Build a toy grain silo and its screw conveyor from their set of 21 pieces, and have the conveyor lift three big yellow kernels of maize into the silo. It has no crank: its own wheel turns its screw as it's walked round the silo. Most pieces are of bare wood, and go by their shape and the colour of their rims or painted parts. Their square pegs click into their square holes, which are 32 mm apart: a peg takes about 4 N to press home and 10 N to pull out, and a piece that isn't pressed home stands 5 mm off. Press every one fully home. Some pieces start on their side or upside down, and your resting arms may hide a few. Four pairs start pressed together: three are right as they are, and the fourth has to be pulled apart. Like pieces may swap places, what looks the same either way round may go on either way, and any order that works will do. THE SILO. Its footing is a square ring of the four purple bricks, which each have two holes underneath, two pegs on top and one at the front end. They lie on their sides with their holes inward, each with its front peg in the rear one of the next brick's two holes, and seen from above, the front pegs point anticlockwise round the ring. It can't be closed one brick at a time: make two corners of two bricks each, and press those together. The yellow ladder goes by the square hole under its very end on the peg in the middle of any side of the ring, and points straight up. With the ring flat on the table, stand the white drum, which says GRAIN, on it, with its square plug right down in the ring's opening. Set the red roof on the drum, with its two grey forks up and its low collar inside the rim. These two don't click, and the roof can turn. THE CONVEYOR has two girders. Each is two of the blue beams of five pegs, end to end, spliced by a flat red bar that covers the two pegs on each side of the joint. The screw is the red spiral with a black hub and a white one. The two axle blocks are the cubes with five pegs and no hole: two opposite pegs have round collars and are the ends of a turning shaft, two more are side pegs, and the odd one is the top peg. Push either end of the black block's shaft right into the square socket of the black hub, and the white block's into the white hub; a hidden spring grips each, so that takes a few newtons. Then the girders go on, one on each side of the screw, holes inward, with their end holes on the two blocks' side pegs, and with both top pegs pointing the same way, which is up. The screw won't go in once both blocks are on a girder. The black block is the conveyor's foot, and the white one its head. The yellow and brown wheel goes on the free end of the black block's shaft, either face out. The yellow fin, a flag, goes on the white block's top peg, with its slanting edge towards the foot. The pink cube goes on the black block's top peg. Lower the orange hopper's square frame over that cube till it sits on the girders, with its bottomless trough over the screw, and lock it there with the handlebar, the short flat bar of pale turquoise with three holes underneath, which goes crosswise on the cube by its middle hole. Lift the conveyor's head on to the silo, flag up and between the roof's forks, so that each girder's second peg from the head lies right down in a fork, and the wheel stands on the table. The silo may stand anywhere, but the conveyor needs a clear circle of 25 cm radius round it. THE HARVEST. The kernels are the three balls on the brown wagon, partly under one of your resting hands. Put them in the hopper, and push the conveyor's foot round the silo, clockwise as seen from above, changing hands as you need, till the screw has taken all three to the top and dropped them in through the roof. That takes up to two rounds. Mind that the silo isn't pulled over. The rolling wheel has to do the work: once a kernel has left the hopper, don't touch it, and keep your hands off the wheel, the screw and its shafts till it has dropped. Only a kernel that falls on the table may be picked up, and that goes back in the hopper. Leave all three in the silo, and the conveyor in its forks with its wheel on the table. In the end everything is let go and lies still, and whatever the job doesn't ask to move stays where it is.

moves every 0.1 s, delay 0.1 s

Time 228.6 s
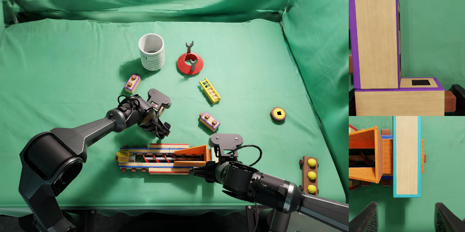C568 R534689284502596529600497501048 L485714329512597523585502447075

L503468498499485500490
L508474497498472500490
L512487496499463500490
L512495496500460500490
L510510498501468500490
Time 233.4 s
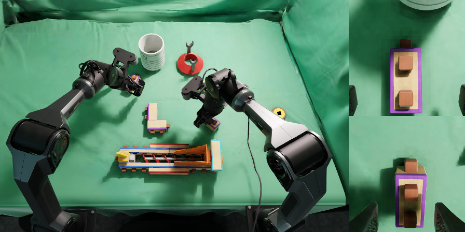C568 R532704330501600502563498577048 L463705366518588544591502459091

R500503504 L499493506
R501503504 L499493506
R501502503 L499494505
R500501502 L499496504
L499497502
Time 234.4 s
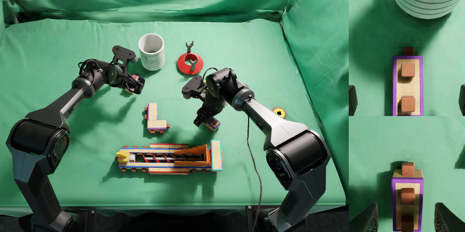C568 R532705332500600503564498577048 L463703368519587546592502460076

R501534501 L508528515500500500474
R502534498 L507529513500500500494
R502521497 L504518507
R502511497 L503508504
R502504497 L502503502
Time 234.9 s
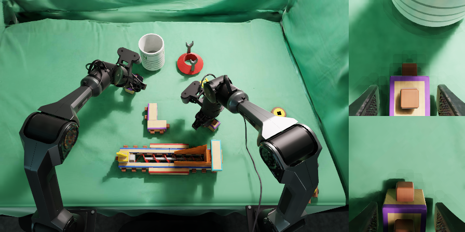C568 R532715332500600503564498577048 L465712373519586547592502461051

R502503496 L501502501
R502503496 L501503500
R502503496 L501503499
R502502496 L501503499
R501501497 L501502499
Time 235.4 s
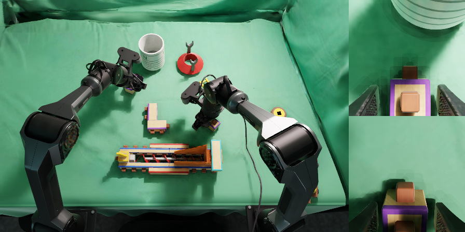C568 R532716332500600502564498577048 L465712373519586547592502461051

hold
hold
hold
R500499500500501500460 L500501499499501500460
R500499500500501500460 L500500499499501500460
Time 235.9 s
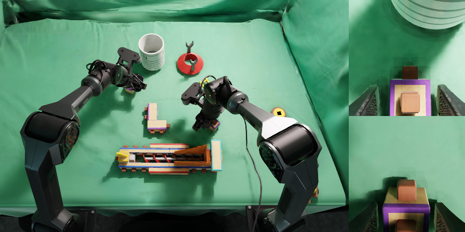C568 R532716331500600502564498577033 L465712373519586547592502461035

R500499500500501500468 L500500500500501501466
R500499500500500500470 L500500499499501500470
R500500500500500500470 L500500499499500500470
R500500500500500500470 L500500499500500500470
R501485500 L500485499
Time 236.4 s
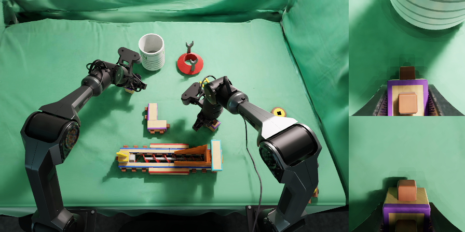C568 R532716331500600502564498577031 L465712373519586547592502460031

R501470500 L500471498
R512465514512494499490 L511456483501494492490
R523467527523487498490 L523445469503488484490
R530475535531481496490 L536447460504482475490
R533481537534477494490 L543454458504479468490
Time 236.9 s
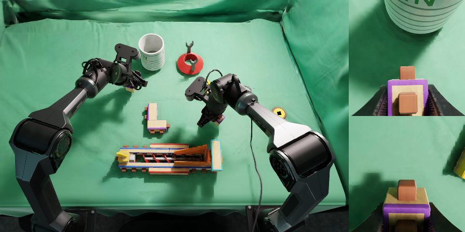C568 R537706337499598519557485581031 L471697366524583551595492469031

R528480532534475493490 L543460462504477464490
R523476528534473492490 L541461466503477463490
R516472522534472491490 L539463471501478462490
R511470517533472490490 L538464473499479461490
R504468509533472490490 L535469476496481460490
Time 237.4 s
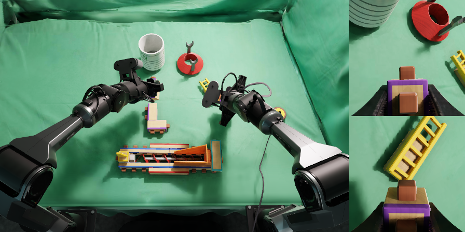C568 R546699348493583555529449581031 L486684353540567563588453494031

R500467503532471490490 L534474477494482460490
R493467494531471491490 L533480480492483461490
R488467488530471491490 L533484481490484460490
R483470484528475492490 L534491483488485460490
R480472482524479494490 L535497485487486462490
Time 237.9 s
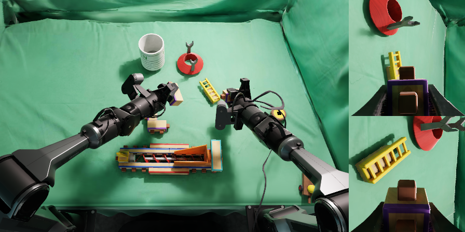C568 R545687346471555578490417555031 L502676344554545571545413522031

R479479486516487497490 L537506487485487464490
R478485491510493499490 L537512490484488465490
R484491496505497500490 L533513493486490470490
R491493499504498501490 L529512495489491474490
R496494500503499501490 L523507499493494481490
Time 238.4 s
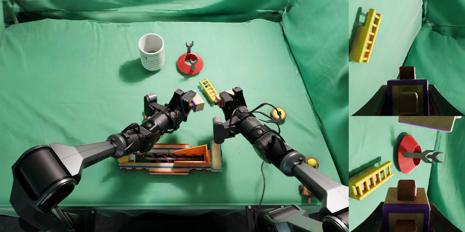C568 R539683342463546581482411543031 L516682341559535572504409541031

R496494500 L518501502496495485490
R496494500 L511496503499497491490
R497494501 L506494501501499494490
R497495501 L503493501501499496490
R498497501 L502493500501499497490
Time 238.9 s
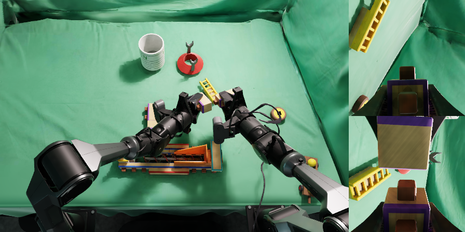C568 R538682342463544581483410541031 L522686341560531574489412546031

R499498500 L501494500
L502494500
L501495500
L501496500
L500497500
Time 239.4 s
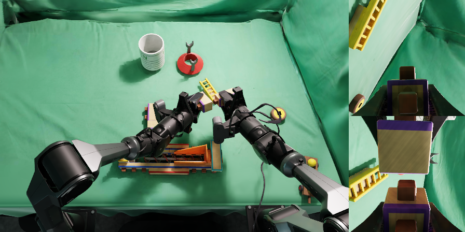C568 R538681342462544582483410540031 L522684341560530574487412546031

hold
hold
R498502501498499501490
R497503502497499502490
R495502501498499502490
R494502501
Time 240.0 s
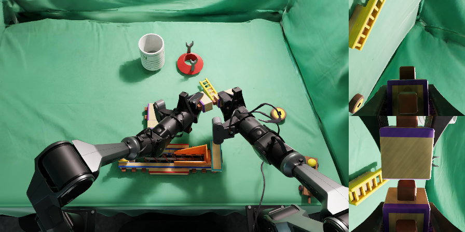C568 R537681342460544580484410541031 L522684341560530574487412545031

R496502502
R498502502
R499502502
R500502502
R500502503
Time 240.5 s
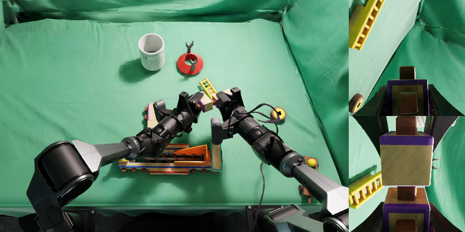C568 R536681342460544580484410541031 L522684341560529574487412545031

R500502503
R500501502
hold
hold
hold
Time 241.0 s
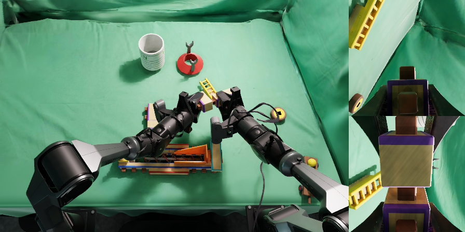C568 R536681342460544580484410541031 L522684341560529574487412545031

hold
R498501500
R496501499
R495500498
R494500498
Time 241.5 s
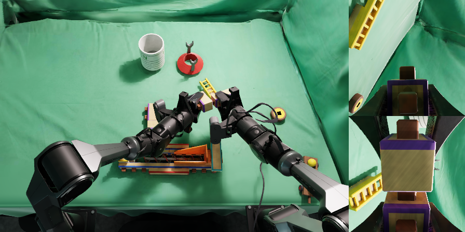C568 R535682342460545580484411542031 L522684341560529574487412545031

R496500498
hold
hold
hold
hold
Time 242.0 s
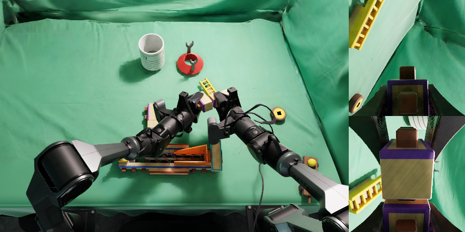C568 R534682342461545580484411542031 L522684341560529574487412545031

R498500499
R497500498
R491498496501497499490 L503499499501501500490
R484496494502495499490 L506497497501502500490
R478491495503493503490 L508496496502503499490
R475485497505492508490 L511495495502503499490
